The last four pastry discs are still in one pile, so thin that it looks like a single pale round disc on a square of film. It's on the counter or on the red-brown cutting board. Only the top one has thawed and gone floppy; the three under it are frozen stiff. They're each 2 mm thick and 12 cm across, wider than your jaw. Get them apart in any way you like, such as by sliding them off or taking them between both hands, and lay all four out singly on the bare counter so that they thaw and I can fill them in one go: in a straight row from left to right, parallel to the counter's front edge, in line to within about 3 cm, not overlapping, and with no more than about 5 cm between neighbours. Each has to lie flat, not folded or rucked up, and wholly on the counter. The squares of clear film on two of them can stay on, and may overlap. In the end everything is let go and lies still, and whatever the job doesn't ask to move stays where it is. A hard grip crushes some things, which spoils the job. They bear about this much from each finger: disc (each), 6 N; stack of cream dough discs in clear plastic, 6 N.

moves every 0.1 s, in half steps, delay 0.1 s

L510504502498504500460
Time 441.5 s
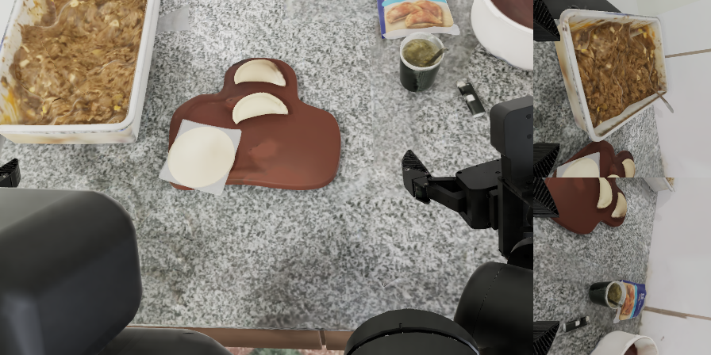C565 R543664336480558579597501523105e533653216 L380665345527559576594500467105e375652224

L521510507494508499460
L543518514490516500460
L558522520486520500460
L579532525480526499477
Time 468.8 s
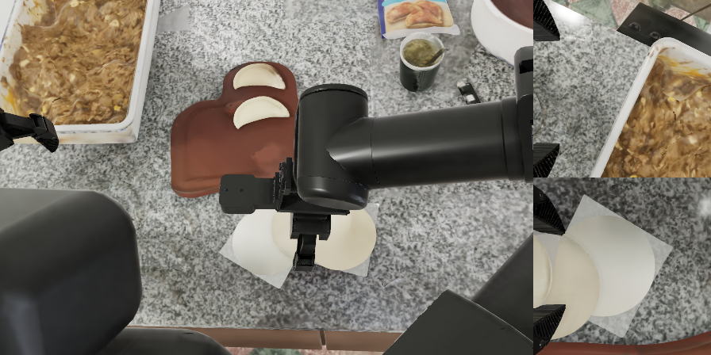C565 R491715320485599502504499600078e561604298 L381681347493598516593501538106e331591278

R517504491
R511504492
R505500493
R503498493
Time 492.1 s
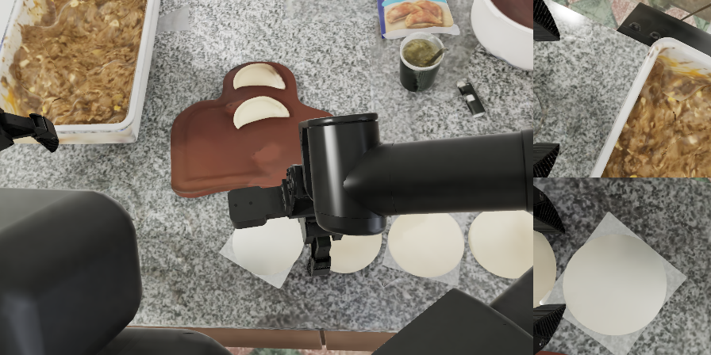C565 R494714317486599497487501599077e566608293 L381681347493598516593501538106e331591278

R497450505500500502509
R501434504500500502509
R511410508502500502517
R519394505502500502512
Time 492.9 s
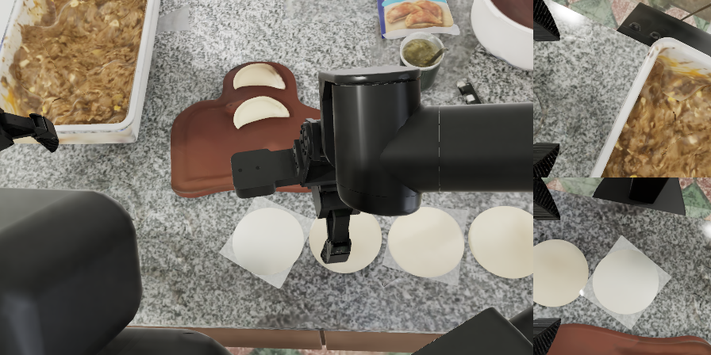C565 R501688317486599497487501599103e574594287 L381681347493598516593501538106e331591278

R502488500
R498494500
R496496503
R498496502
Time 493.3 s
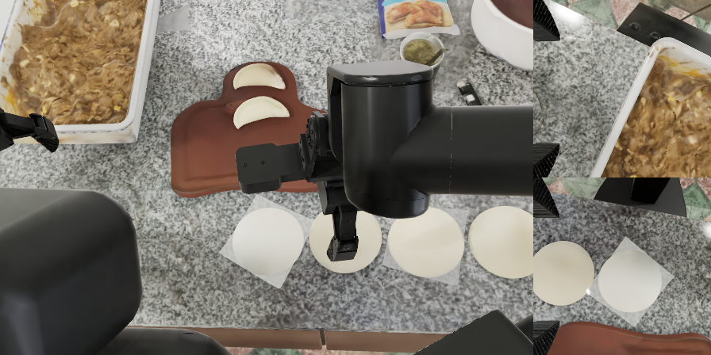C565 R502686317486599497488501599105e576594285 L381681347493598516593501538106e331591278

R498496502
R496496503
R496498503
hold
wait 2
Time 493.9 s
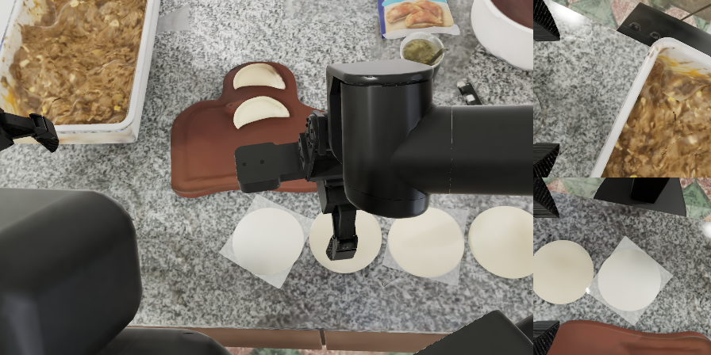C565 R502685317486599497487501599105e576594285 L381681347493598516593501538106e331591278

hold
hold
hold
hold
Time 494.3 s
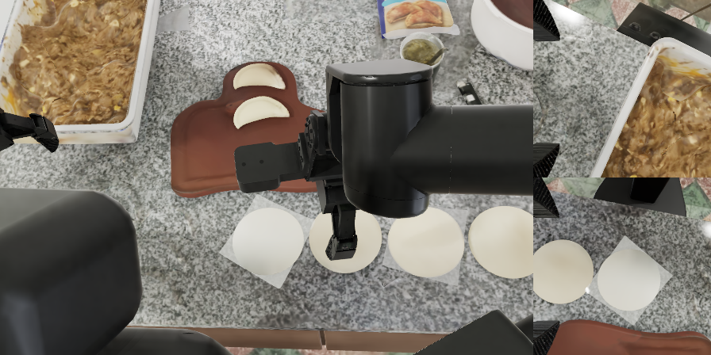C565 R502685317486599497487501599105e576594285 L381681347493598516593501538106e331591278

hold
hold
hold
hold
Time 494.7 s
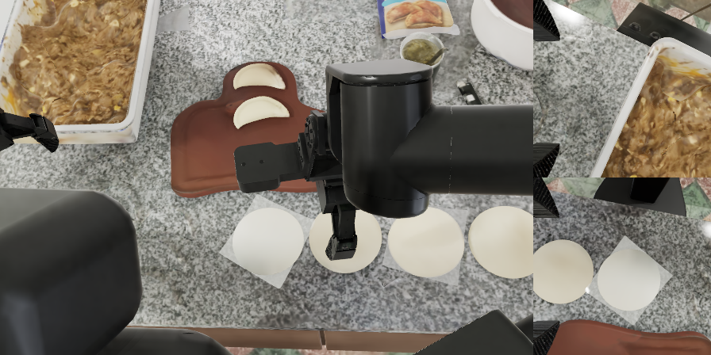C565 R502685317486599497487501599105e576594285 L381681347493598516593501538106e331591278

hold
hold
hold
hold
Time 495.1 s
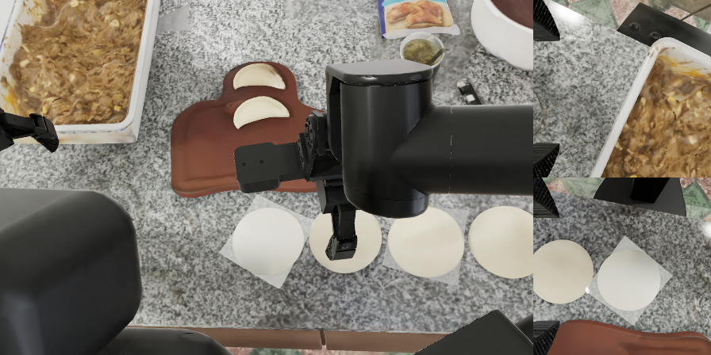C565 R502685317486599497487501599105e576594285 L381681347493598516593501538106e331591278

done
